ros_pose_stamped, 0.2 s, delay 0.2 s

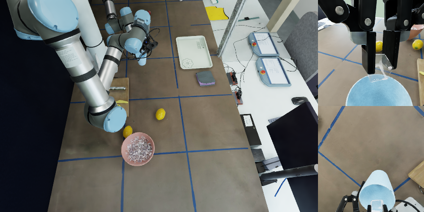R 343 -178 266, -11 32 -94, -76 -63 -13, 21. L 335 -161 180, 25 -74 -62, -95 -33 1, 74. Camera 405 -1012 1057, 3 46 -89, 100 -7 -1
right_pose: {position: {x: 0.3432, y: -0.1777, z: 0.2662}, orientation: {x: -0.896, y: 0.410, z: 0.118, w: 0.124}}
right_gripper: {position: 0.0206}
left_pose: {position: {x: 0.3353, y: -0.1615, z: 0.1804}, orientation: {x: 0.734, y: -0.522, z: 0.353, w: 0.255}}
left_gripper: {position: 0.0737}

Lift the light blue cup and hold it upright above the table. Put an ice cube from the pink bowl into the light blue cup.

right_pose: {position: {x: 0.3407, y: -0.1723, z: 0.2695}, orientation: {x: -0.895, y: 0.411, z: 0.119, w: 0.127}}
right_gripper: {position: 0.0000}
left_pose: {position: {x: 0.3353, y: -0.1615, z: 0.1804}, orientation: {x: 0.733, y: -0.522, z: 0.354, w: 0.255}}
left_gripper: {position: 0.0338}
